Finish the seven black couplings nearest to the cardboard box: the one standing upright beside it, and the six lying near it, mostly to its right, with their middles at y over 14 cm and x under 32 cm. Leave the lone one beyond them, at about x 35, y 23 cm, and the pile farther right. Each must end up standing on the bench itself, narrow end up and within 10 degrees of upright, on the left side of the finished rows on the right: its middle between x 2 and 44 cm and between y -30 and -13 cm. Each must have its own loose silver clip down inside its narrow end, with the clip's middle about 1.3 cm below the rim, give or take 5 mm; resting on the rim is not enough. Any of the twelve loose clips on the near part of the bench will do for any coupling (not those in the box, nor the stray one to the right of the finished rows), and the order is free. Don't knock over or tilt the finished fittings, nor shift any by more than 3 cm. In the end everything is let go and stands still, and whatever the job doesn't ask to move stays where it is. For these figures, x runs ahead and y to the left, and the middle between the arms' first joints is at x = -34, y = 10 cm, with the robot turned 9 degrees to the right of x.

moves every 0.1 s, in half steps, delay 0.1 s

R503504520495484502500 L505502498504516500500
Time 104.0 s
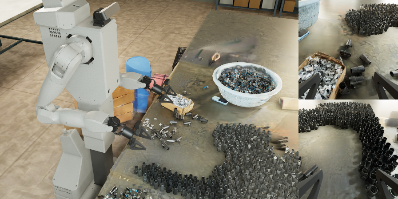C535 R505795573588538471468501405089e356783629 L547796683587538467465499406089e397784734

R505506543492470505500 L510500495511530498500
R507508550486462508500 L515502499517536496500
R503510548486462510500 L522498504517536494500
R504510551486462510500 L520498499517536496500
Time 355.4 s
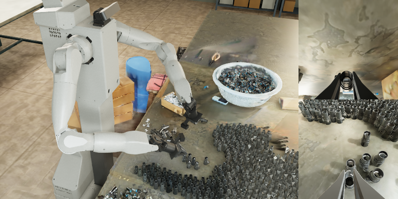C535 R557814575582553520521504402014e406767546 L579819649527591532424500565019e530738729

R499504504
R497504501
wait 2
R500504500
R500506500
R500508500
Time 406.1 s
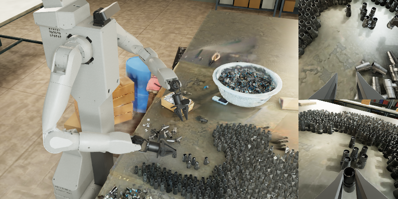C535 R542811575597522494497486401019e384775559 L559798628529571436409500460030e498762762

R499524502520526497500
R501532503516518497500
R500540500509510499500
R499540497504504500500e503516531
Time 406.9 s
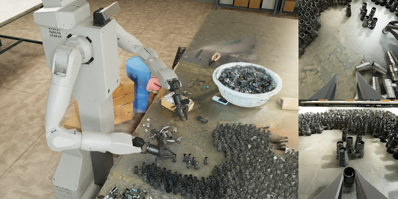C535 R542819574596521480480500402021e385782572 L559798628529571436409500460030e498762762

R499502502498500499509
hold
hold
hold
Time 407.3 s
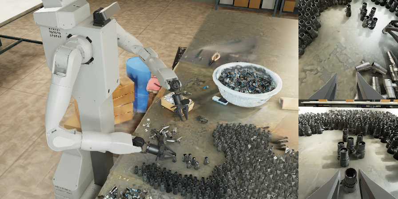C535 R542818574596521480480500402031e384783572 L559798628529571436409500460030e498762762

R489490502
R476478506
R467472509
R464474504
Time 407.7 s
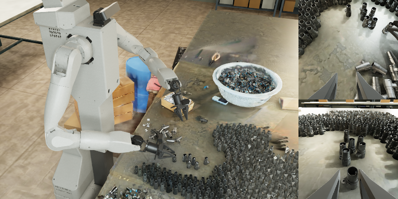C535 R540816576596521481480500402031e382782572 L559798628529571436409500460030e498762762

R475478499501500513505
R483480500505500526505
R489474500505500526507
R494466498504500523505
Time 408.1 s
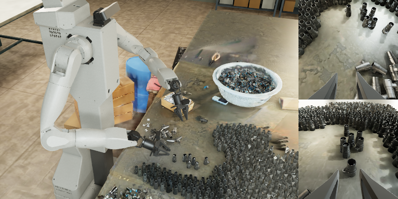C535 R534813577592533481480500402036e378780569 L559798628529571436409500460030e498762762

R498480499503500516500
R503488499
R503494499
hold
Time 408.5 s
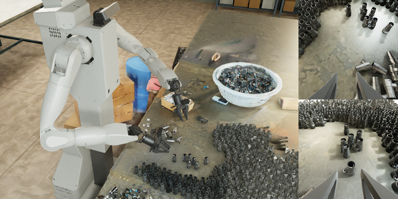C535 R534809577589541482480499402039e378779567 L559798628529571436409500460030e498762762

hold
hold
hold
hold
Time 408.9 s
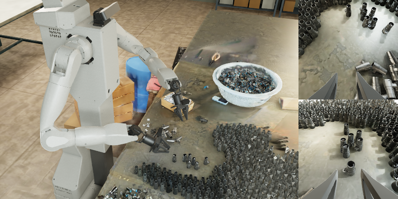C535 R534810577589541481480499402039e378779567 L559798628529571436409500460030e498762762

hold
hold
hold
hold
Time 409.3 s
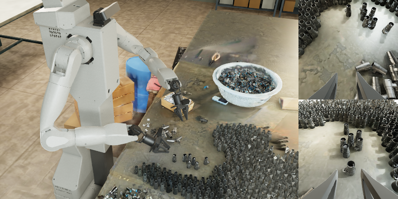C535 R534810577589541481480500402039e378779567 L559798628529571436409500460030e498762762

hold
hold
hold
hold
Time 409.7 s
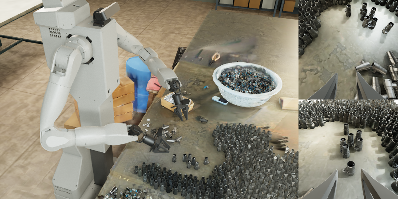C535 R534809577589541481480499402039e378779567 L559798628529571436409500460030e498762762

done
